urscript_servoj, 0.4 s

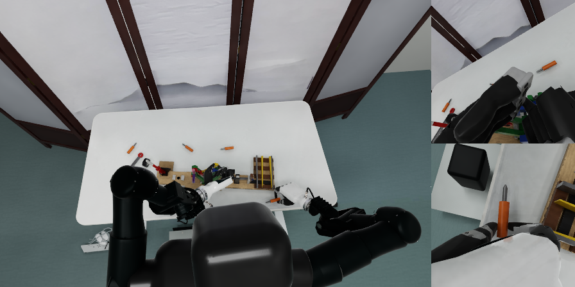R joints 59 -67 -33 108 -88 -33 -4, 280 -272 41, -12 48 -87, 97 25 1, 12, tips -18 144 184, -14 176 188, -25 143 149, -46 148 144, -68 151 138. L joints -120 -1 45 -115 145 -29 34, 396 -13 194, 89 15 -42, -10 -85 -52, 15, tips 45 122 189, 45 179 195, 49 130 149, 69 135 140, 89 138 130. Camera -7 12 1143, 47 -3 -88, -7 -100 0
servoj([1.0313, -1.1689, -0.5718, 1.8820, -1.5290, -0.5757, -0.0719]) # right
rq_move(223) # right
set_thumb([-0.018, 0.144, 0.184]) # right
set_index([-0.014, 0.176, 0.188]) # right
set_middle([-0.025, 0.143, 0.149]) # right
set_ring([-0.046, 0.148, 0.144]) # right
set_little([-0.068, 0.151, 0.138]) # right
servoj([-2.0920, -0.0118, 0.7937, -2.0041, 2.5243, -0.5007, 0.5900]) # left
rq_move(217) # left
set_thumb([0.045, 0.122, 0.189]) # left
set_index([0.045, 0.179, 0.195]) # left
set_middle([0.049, 0.130, 0.149]) # left
set_ring([0.069, 0.135, 0.140]) # left
set_little([0.089, 0.138, 0.130]) # left

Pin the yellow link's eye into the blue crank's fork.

rq_move(255) # right
set_thumb([-0.018, 0.143, 0.184]) # right
servoj([-2.0720, -0.0276, 0.7970, -1.9916, 2.5202, -0.5075, 0.5909]) # left
rq_move(255) # left
set_index([0.045, 0.178, 0.195]) # left
